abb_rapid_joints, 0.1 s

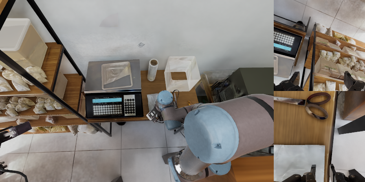R joints 82 -76 148 -161 -91 -83, 341 -224 56, 0 -1 -100, -97 26 0, 30. L joints 72 -125 111 -103 -81 -15, 381 365 536, 48 1 -88, 1 100 2, 87. Camera 144 19 1018, 40 -17 -90, -39 -92 0
T_ROB_R: MoveAbsJ [81.8,-75.9,147.6,-161.4,-90.8,-82.6], vmax, fine, tool0;
T_ROB_R: g_MoveTo 29.7;
T_ROB_L: MoveAbsJ [71.6,-125.4,111.4,-103.0,-80.5,-14.9], vmax, fine, tool0;
T_ROB_L: g_MoveTo 87.5;

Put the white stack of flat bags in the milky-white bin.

T_ROB_R: MoveAbsJ [81.5,-68.2,148.0,-169.4,-90.7,-82.8], vmax, fine, tool0;
T_ROB_R: g_MoveTo 30.0;
